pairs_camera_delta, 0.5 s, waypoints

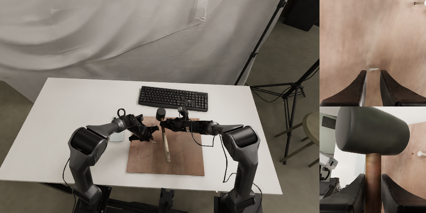R 20 94 950, -85 -1 53, 49 37 79, 19. L -53 170 963, 41 47 78, 89 -39 -23, 16. Camera 946, 1 -56 -83

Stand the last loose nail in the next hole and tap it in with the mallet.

R: position x=+0 y=+2 z=-1 rotation rx=-0.3 ry=+0.1 rz=-0.6 grip=-19 | L: position x=+0 y=+7 z=+3 rotation rx=-21.9 ry=-15.2 rz=-29.8
